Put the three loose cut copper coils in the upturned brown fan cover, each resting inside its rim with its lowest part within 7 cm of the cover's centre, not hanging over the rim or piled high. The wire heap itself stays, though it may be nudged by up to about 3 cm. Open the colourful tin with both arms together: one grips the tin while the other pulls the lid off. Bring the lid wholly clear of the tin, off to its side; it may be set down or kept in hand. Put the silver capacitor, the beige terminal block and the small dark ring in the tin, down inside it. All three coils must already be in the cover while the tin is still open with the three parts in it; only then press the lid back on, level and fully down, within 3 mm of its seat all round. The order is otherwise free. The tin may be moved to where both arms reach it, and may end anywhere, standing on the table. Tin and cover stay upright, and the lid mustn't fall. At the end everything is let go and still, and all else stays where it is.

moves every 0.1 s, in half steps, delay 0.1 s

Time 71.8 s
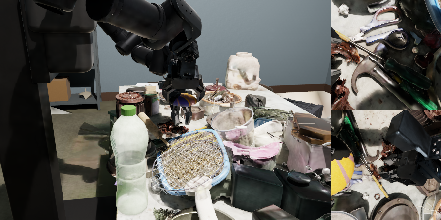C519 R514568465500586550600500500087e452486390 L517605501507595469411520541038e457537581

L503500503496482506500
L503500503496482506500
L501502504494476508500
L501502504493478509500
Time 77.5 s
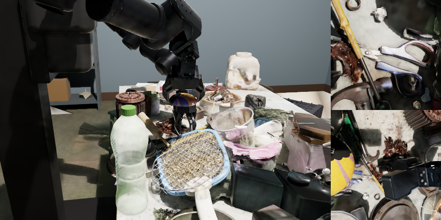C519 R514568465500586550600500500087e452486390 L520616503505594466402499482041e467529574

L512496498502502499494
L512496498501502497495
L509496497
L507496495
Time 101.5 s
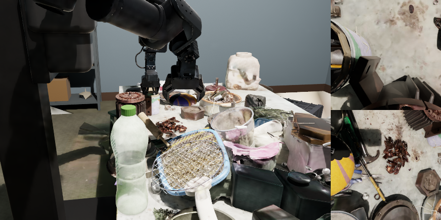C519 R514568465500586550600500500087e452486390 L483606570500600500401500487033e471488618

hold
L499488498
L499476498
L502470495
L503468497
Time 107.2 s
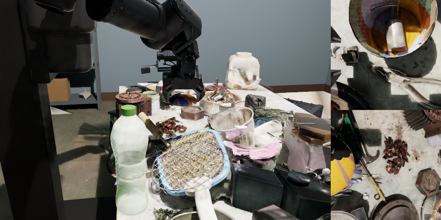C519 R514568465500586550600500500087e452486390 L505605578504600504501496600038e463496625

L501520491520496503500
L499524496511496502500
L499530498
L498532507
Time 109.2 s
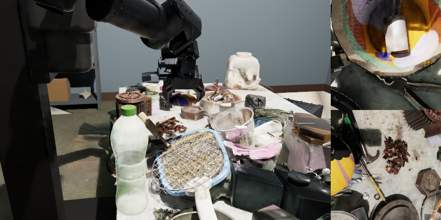C519 R514568465500586550600500500087e452486390 L505611578502599514499486599029e467500619

L502468499
L502480499
L502480499
L500474500
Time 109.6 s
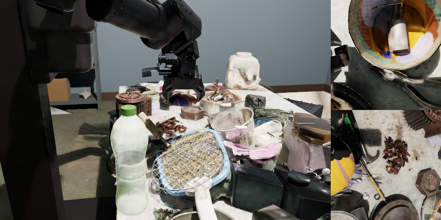C519 R514568465500586550600500500087e452486390 L506607578503599514499486599029e466497621

L503468501
L504466501
L502468499
L502468499
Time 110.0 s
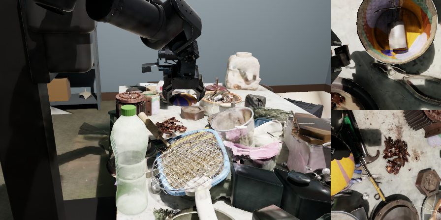C519 R514568465500586550600500500087e452486390 L505601578502599514498486599029e466494623

L502480499
L504478499
L500474500
L503468501
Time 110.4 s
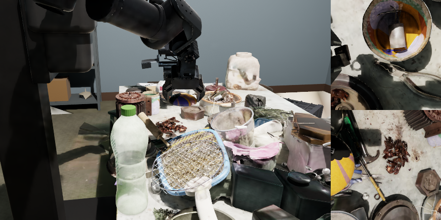C519 R514568465500586550600500500087e452486390 L505596578502599514499486599029e465492624

L503468501
L504468499
L504468499
L502478499
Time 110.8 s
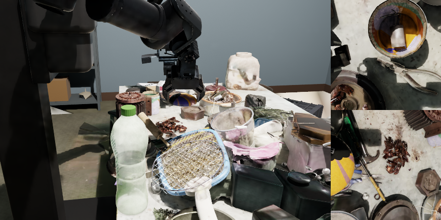C519 R514568465500586550600500500087e452486390 L505590578502599514498486599029e464489626

L502490499
hold
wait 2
L488500496498506501490e495498504
L455500482492518503490e486498514
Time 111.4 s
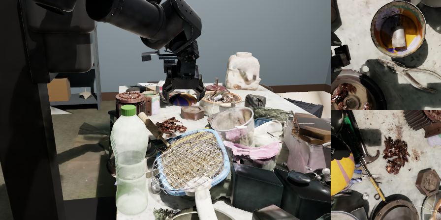C519 R514568465500586550600500500087e452486390 L505589578503599514499486599029e463488627

L416502466485530505490e475500524
L392500460484534508490e468500528
L395496461484532508490e469500526
L424496472487522505490e479500518
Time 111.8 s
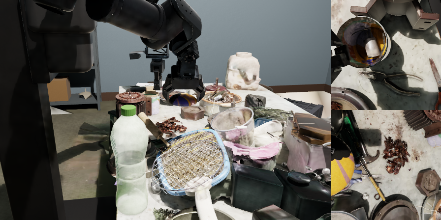C519 R514568465500586550600500500087e452486390 L490588571502600504520496598029e459488631

L464498489495508504490e490500508
L491500499
hold
hold
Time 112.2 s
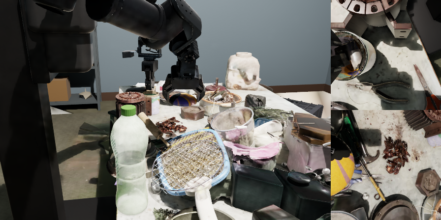C519 R514568465500586550600500500087e452486390 L483588568500600500526500597029e457488632

hold
L500512500
L500524500
L497530499
L496532499
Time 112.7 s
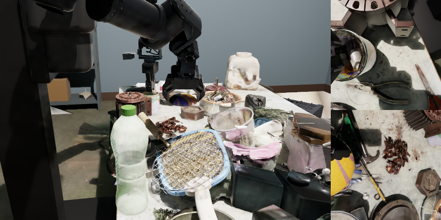C519 R514568465500586550600500500087e452486390 L483590569500600500526500596029e457489632

L496532499
L498532501
L498532501
L496532501
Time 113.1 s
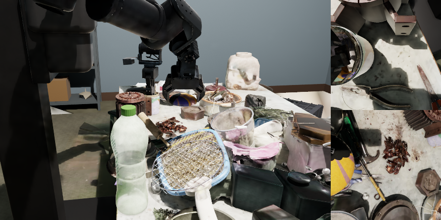C519 R514568465500586550600500500087e452486390 L483596569500600500526500596029e458492630

L496532499
L496532499
L496532499
L496532501
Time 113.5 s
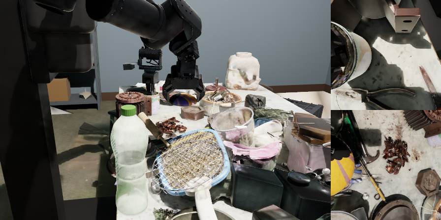C519 R514568465500586550600500500087e452486390 L483602568500600500526500596029e459495629

L498520501
L498508501500500500514
L497504499500500500505
hold
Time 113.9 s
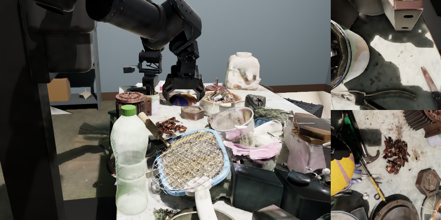C519 R514568465500586550600500500087e452486390 L483605569500600500526500596034e460497628

hold
hold
hold
hold
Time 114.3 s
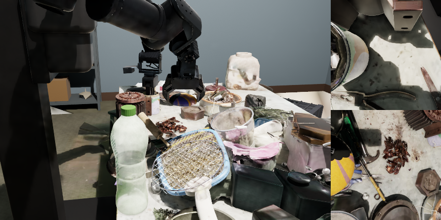C519 R514568465500586550600500500087e452486390 L483606569500600500526500597034e460497628

L500488500
L500476500
L503468501
L504466501
L504466501
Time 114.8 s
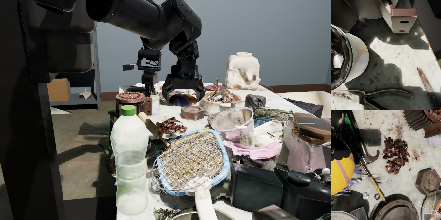C519 R514568465500586550600500500087e452486390 L482602568499600500526500597034e459495629

L505468502
L505468502
L504474501
L504474501
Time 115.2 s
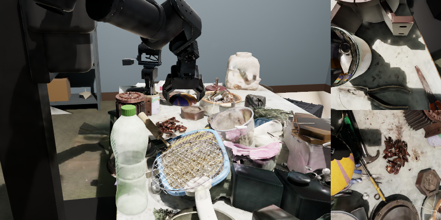C519 R514568465500586550600500500087e452486390 L482596568499600500526500597034e458492630

L504470501
L504468501
L504468501
L504474501
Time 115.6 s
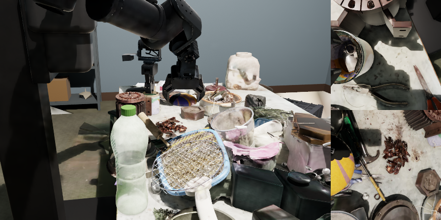C519 R514568465500586550600500500087e452486390 L482591568499600500526500597034e458490632

L505486502
L503494501
hold
L503498501
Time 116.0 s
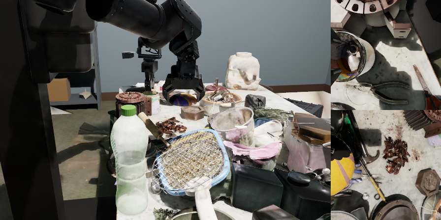C519 R514568465500586550600500500087e452486390 L482588568499600500526500597034e456488633

L503498501
L503498501
L503498501
L503498501
L503498501
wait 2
L498502511499494503500e490500508
L488506538493472515500e466502525
L478510569481444530500e435504544
L477510595472420535500e408504556
L482500610465404534500e387502557
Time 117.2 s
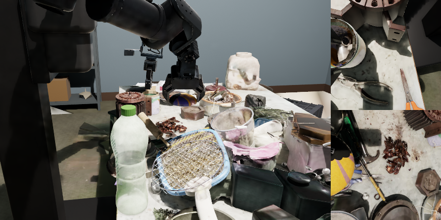C519 R514568465500586550600500500087e452486390 L479589577486598488498512599034e447488638

L492488620461396527500e373498549
L503476628460394519500e374496539
L512470629465404508500e383494525
L512472617475422501500e407492514
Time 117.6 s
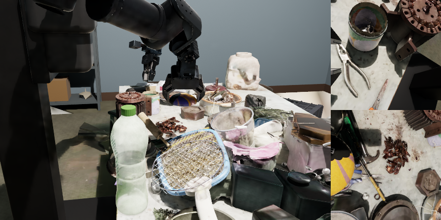C519 R514568465500586550600500500087e452486390 L479584600493586450431532565034e424488648

L505482579486452496500e441494506
L498494535496482499500e475496502
L498500505
hold
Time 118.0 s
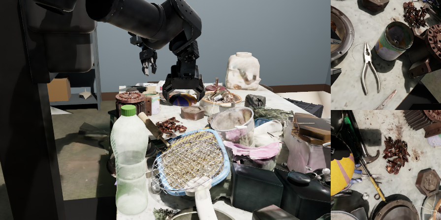C519 R514568465500586550600500500087e452486390 L480581614510581442416538539034e413487649

hold
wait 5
R502506506500502500490e503508501
R505520521505506502490e506530506
R511536549514512504490e514556514
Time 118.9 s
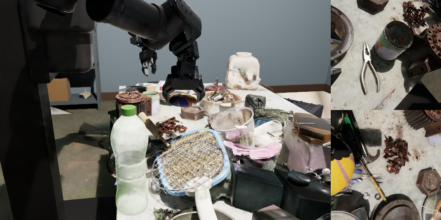C519 R514570465500586551600501499087e453488391 L480581613509581442416537539034e413487649

R514552580519516506490e526578525
R508564612520514510490e541594543
R503570645521508512490e556602563
R494568674519502512490e572600583
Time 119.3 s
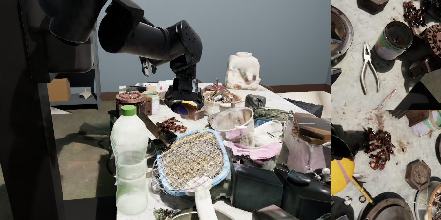C519 R516581482501580560599507489087e459503398 L480581613509581442416537539034e413487649

R479562692512494511490e584586604
R466554697504486505490e592568620
R458544691496478499490e593546630
R455536671490474495490e591522635
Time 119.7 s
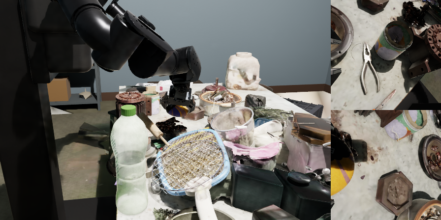C519 R510595519494576564599514493087e474519418 L480581613510581442416537539034e413487649

R457528643487472488490e580500631
R467526609483474483490e566486619
R477522578483478481490e551480603
R487514553485482482490e536480578
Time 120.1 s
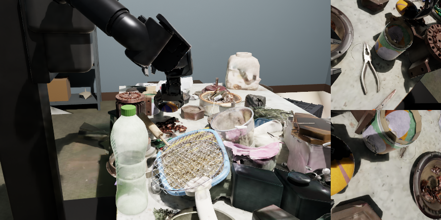C519 R502602545490583555599506509087e488521441 L480581613510581442416537539034e413487649

R496506529492488488490e521484548
R502502512496494495490e509492518
R504502501
hold
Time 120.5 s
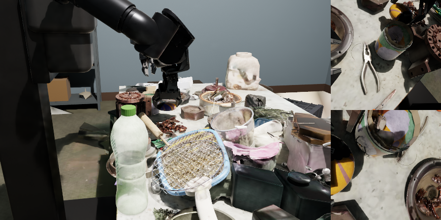C519 R501604550492587549599500516087e492518451 L480581613510581442416537539034e413487649

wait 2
R500528500
R500558500
R492576496
R490554497
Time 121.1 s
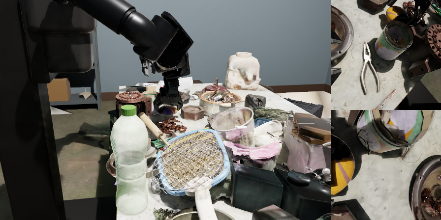C519 R502611550493587550599499516087e491520453 L480581613510581442416537539034e413487649

R491532499
R496518501
R496514499
R496508499501500502514
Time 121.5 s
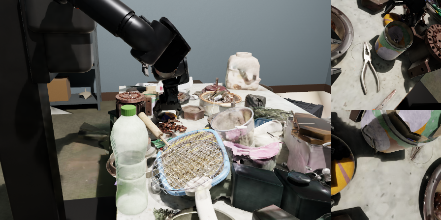C519 R502617550492587549599500516087e490523455 L480581613510581442416537539034e413487649

R496504499501500502512
R497502499500500500510
hold
hold
